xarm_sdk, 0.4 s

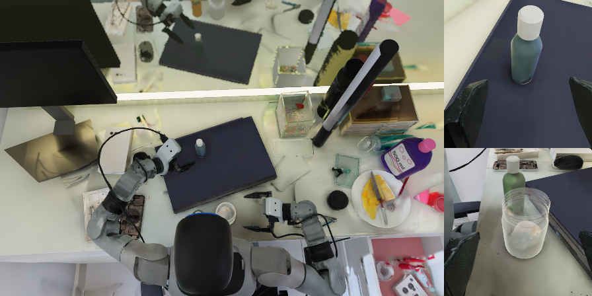R 147 -102 98, 8 95 -31, 100 -9 -1, 82. L 334 77 100, 48 -70 -53, -82 -58 3, 65. Camera -11 -30 1036, 36 -1 -93, -3 -100 -1
right.set_servo_cartesian([146.5, -102.4, 98.2, -178.7, -72.0, 83.7])
right.set_gripper_position(846)
left.set_servo_cartesian([333.7, 76.7, 100.2, 176.9, -58.2, -52.1])
left.set_gripper_position(676)

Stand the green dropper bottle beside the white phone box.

right.set_gripper_position(848)
left.set_servo_cartesian([337.4, 77.3, 106.0, 178.2, -59.2, -52.9])
left.set_gripper_position(673)
